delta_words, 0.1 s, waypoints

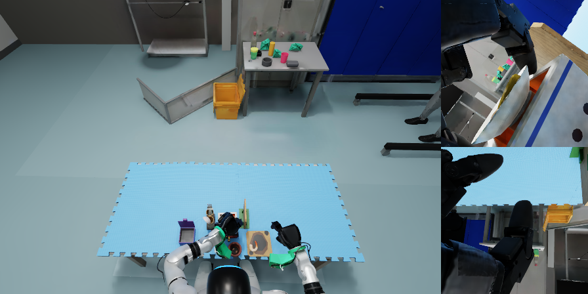R 219 994 323, -26 85 45, -43 -52 74, 39, tips -3 58 135, -5 105 133, -43 38 56. L 3 1070 398, -19 70 69, -97 -4 -23, 86, tips 4 -35 135, 1 -132 137, -38 -38 67. Camera 1182, -2 77 64, 100 3 0

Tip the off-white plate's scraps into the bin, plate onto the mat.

R right 0 tipaway 0 open 5t500501500i500500500 L right 3 up 9 away 2 tipaway 1 tipright 2 close 44i500500500
